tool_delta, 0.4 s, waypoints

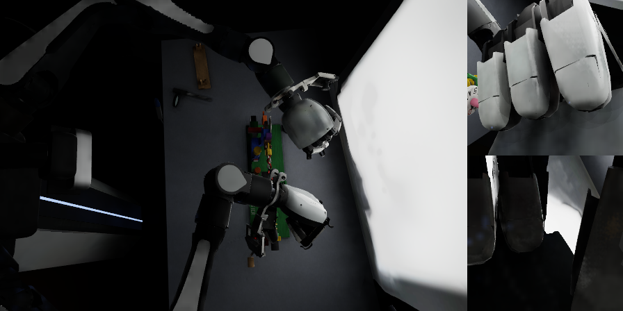R 123 643 3, -1 96 -28, -100 -1 0, 39, tips 32 104 70, 35 40 76, 22 72 5, 35 72 -11, 50 70 -24. L 209 617 249, 16 98 -9, 37 -14 -92, 45, tips 35 -107 74, 37 -36 75, 19 -71 12, 34 -70 -2, 41 -78 -26. Camera 866, 0 96 29, 100 0 0

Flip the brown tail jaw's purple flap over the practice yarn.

R501500502500499500506t500500500i500500500 L464455530528494549506t500500500i500500500
